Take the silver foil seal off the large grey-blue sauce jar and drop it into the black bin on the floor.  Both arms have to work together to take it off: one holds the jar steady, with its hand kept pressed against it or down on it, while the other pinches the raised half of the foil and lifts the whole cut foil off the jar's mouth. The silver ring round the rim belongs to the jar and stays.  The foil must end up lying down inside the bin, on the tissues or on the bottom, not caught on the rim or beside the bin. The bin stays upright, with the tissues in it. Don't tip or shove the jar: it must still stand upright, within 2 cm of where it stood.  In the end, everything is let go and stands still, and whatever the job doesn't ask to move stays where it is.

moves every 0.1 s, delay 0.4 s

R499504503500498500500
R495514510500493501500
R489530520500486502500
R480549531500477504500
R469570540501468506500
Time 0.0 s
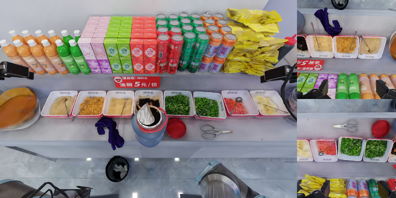C556 R603584325501588547400500501088 L397580326500586551400501499088

R455588545502460508500
R440604545504453510500
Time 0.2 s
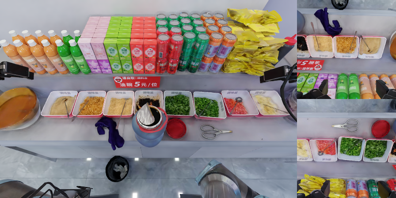C556 R602586327499588547400500498088 L397580326500586551400501499088

R449584533504463508500
R436592527505460509500
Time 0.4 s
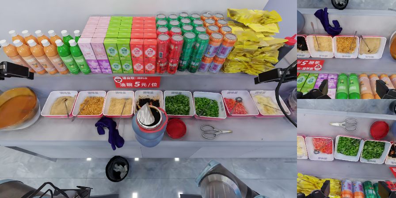C556 R600592331493588547401498488088 L397580326500586551400501499088

R423598517508458511500
R436578511506466509500
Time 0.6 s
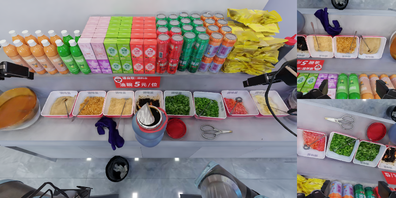C556 R595603337482587545405495471088 L397580326500586551400501499088

R423586501509462511500
R413589490511461512500
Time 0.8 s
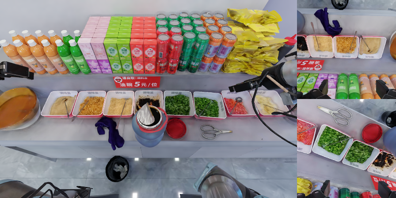C556 R588615341471586543411492455088 L397580326500586551400501499088

R428570488509469510500
R419573478511467512500
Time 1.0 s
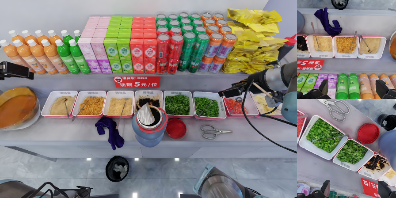C556 R579626343460583539421490440088 L397580326500586551400501499088

R414570467513467513500
R409569456514466515500
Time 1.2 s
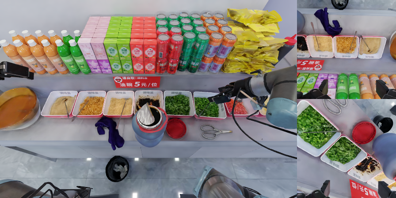C556 R570636344451580535431489428088 L397580326500586551400501499088

R409564449515467515500
R418554447514471514500
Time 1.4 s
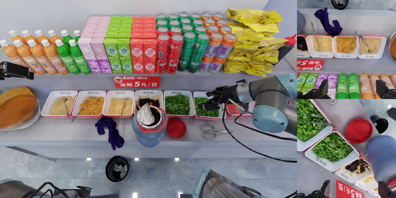C556 R561645342443576531442490419088 L397580326500586551400501499088

R432541451512477512500
R450528461509483509500
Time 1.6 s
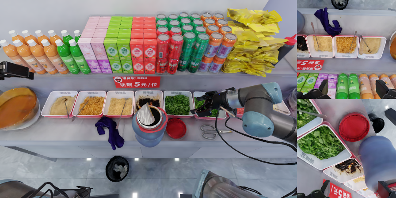C556 R550654338435571526455491411088 L397580326500586551400501499088

R468517474506490506500
R482509484503494504500
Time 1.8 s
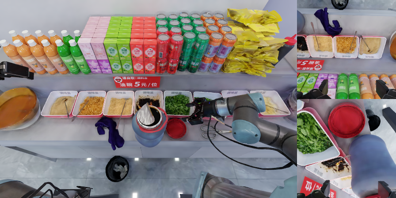C556 R539662332427565521468494405088 L397580326500586551400501499088

R491505492501497502500
R496502496
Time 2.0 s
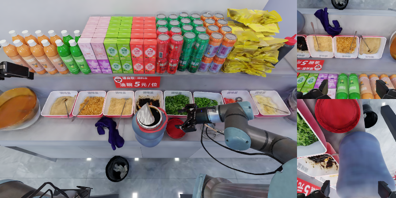C556 R531666326422560517477498403088 L397580326500586551400501499088

R498501498
hold
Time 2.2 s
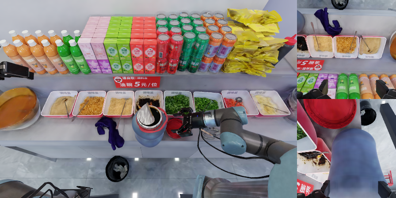C556 R528668323420558515481500402088 L397580326500586551400501499088

hold
hold
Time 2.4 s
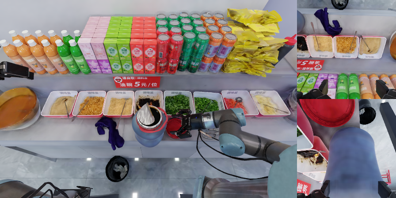C556 R527668323420558514482500402088 L397580326500586551400501499088

L504502503
L516507509499499497500
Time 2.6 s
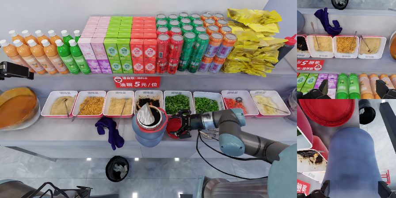C556 R527668322419558514482500402088 L397580326500586551400501499088

L536514519498499493500
L559525529496498488500
L585535536493497484500
L608545538490496480500
L590538529492496484500
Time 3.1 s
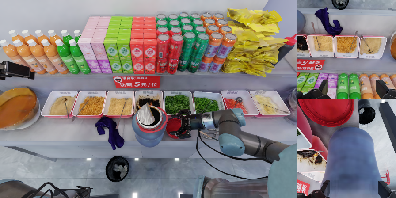C556 R527669322419558514483500402088 L399581328501586551400502498088

L604545525489496483500
L618552517487495482500
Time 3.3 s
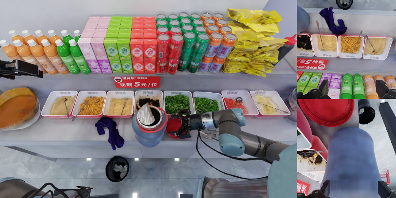C556 R527669322419558514483500402088 L407584331505587550400508497088

L596543511489496486500
L611550503486495485500
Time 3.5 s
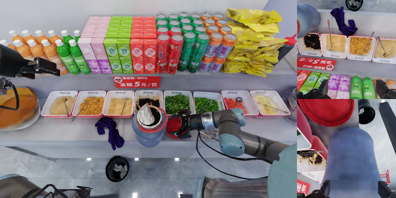C556 R527669322419558514483500402088 L419589336512588546401516495088

L620556493484494485500
L597546491486495488500
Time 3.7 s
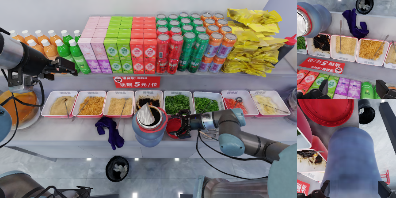C556 R527669322419558514483500402088 L431594339517589543403522493088

L605552482484495489500
L605554472483494490500
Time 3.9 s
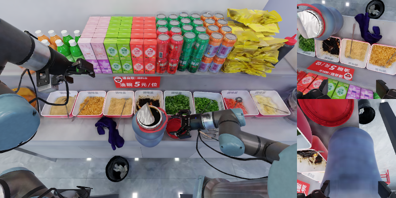C556 R527669322419558514483500402088 L444600340522590538405528490088

L607557464482494490500
L602556459482494491500
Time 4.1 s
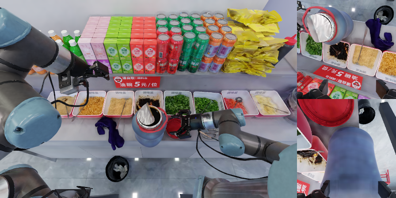C556 R527669322419558514483500402088 L458606340527590533407533485088

L586549460484495493500
L564538467488496495500
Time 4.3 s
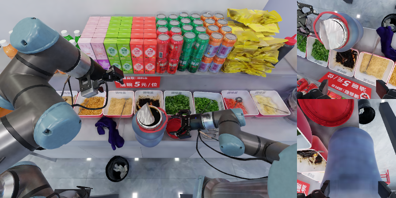C556 R527669322419558514483500402088 L470612338530591528409536481088

L541525477492497498500
L524515486495498499500
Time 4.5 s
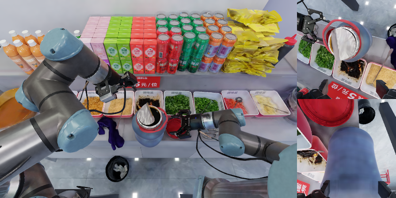C556 R527669322419558514483500402088 L483619333534592522411539476088

L512508492
L506504496
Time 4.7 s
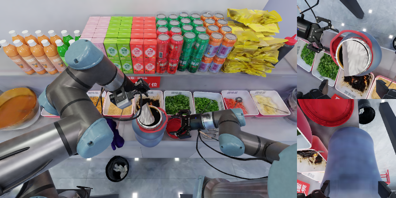C556 R527669322419558514483500402088 L493624329536592517413539472088

L503503498
L501502499
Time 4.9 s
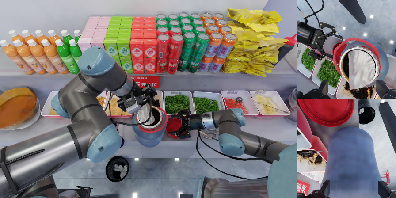C556 R527669322419558514483500402088 L498627326537592514413539469088

hold
hold
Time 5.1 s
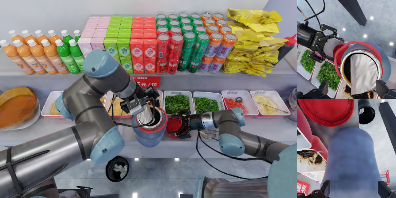C556 R527669322419558514483500402088 L499628325537592514413539469088

hold
R495500500 L500503501500500500486
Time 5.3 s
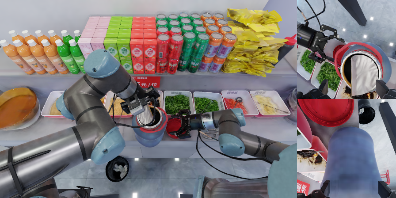C556 R527669322419558514483500402088 L499628325537592513413539468088

R491501501 L501505502500500500486
R487501500 L501506503500500500486
R485501500 L501507503
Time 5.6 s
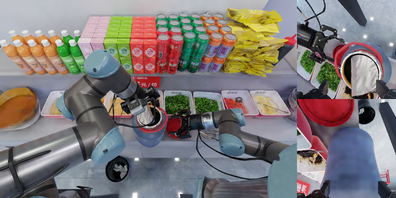C556 R527669322419558514483500402088 L499628325537592513413539468088

R485501500 L501507503500500500494
R486501500 L501506503
